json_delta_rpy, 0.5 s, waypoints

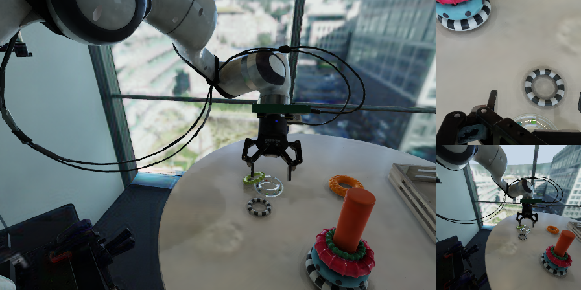R 614 -122 68, -49 -46 -74, -67 75 -1, 88. Camera 204 -434 436, 54 70 -47, 79 -62 -1

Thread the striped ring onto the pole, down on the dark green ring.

{"arm": {"position": {"x": -11.7, "y": 17.3, "z": -12.7}, "rotation": {"roll": 0.5, "pitch": 0.7, "yaw": -1.0}, "grip": 0.99}}
